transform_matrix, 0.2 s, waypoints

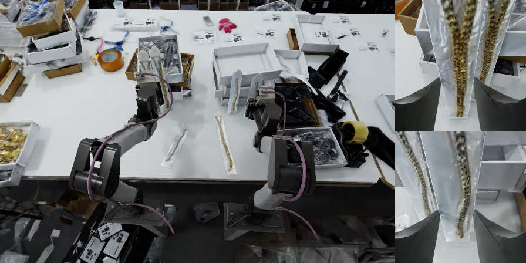R 439 -228 141, 98 15 -13, 15 -99 0, 42. L 442 204 187, 96 20 -18, 20 -98 2, 42. Camera -153 -22 878, 51 3 -86, 5 -100 0
right matrix: 0.130 0.150 0.980 0.439 0.020 -0.989 0.148 -0.228 0.991 0.001 -0.131 0.141; gripper: 0.042
left matrix: 0.169 0.204 0.964 0.442 0.057 -0.979 0.197 0.204 0.984 0.021 -0.177 0.187; gripper: 0.042

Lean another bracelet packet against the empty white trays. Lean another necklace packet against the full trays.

right matrix: 0.135 0.151 0.979 0.446 0.012 -0.989 0.151 -0.228 0.991 -0.009 -0.135 0.135; gripper: 0.028
left matrix: 0.155 0.196 0.968 0.444 0.052 -0.980 0.190 0.207 0.987 0.021 -0.162 0.195; gripper: 0.028
